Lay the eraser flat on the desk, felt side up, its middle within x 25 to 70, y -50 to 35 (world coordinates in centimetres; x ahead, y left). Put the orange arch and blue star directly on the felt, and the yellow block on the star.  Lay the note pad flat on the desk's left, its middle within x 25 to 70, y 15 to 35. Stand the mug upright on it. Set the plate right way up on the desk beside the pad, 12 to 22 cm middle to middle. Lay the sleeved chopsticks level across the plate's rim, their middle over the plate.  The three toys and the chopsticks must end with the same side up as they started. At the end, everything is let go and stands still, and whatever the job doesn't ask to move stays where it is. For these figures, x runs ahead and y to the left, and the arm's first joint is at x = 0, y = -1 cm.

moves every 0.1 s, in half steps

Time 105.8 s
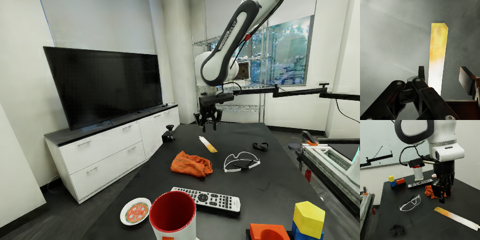C517 R526569418501600501403501476052e598431358

R487554551
R479536525
R477516509
R477504506
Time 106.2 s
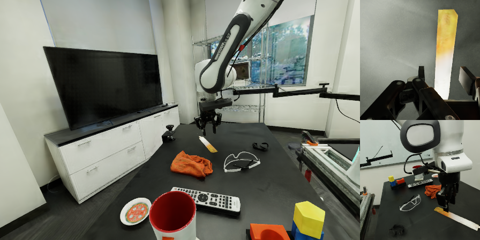C517 R526575423502600501402502478052e594435361

R481500504
R482500503
R483502500
R484502499
R484502499
R484502499
R484504499
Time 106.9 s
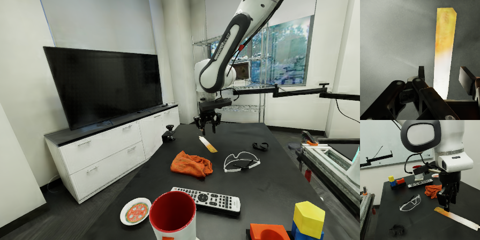C517 R526574423502600501402502478052e594435361

R484502499
R486504500
R487504499
R487504499
R487504499
R487504499
R487504499
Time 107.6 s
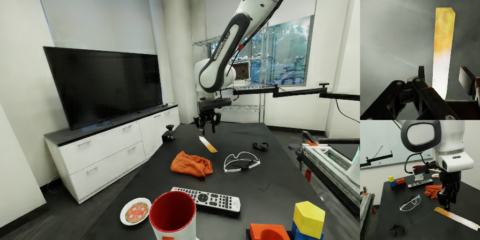C517 R525574423501600501403501478052e594435361

R487504499
R490504500
R493504500
R496504501
